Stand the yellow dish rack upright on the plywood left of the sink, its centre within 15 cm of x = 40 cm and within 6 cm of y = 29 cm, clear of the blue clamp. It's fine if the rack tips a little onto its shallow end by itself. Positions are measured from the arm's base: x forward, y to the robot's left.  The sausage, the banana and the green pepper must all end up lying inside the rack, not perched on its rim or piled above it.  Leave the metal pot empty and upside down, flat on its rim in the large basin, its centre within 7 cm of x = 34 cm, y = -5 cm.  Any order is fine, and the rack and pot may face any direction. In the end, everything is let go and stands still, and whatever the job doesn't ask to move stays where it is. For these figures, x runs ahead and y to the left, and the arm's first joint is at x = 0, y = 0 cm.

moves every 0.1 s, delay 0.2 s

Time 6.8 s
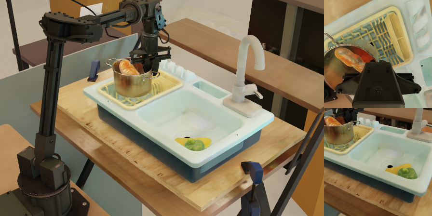C533 R495642499499600498405499469007

R499491500
R499493501
R499496500
hold
hold
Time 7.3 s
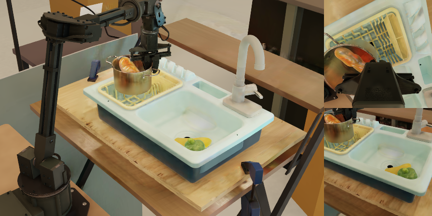C533 R495640499500600499405499468007

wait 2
R492501504499503500493
R484501508499507500493
R474502514500510500493
R467502518500511500493
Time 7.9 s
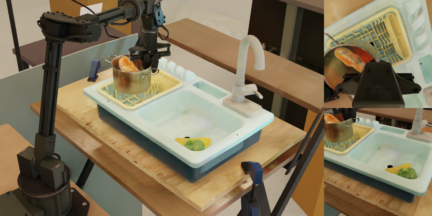C533 R494640499499600499404499472007

R467502517499510500493
R467503517499510501494
R466504518499511501493
R467505518499510500493
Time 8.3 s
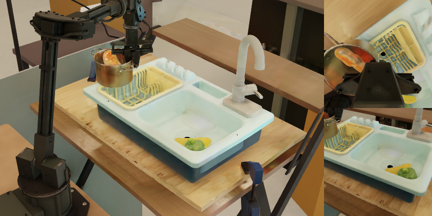C533 R482640505500600499401499489007

R467505518499510500494
R465508518498511501493
R467507517499510501493
R469514516499509500493
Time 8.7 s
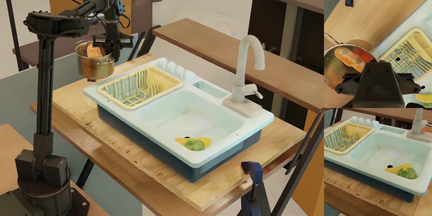C533 R470639511500600499400500507007

R470522514499509500493
R474523513499508500493
R483531509499504500493
R490538506500502500493
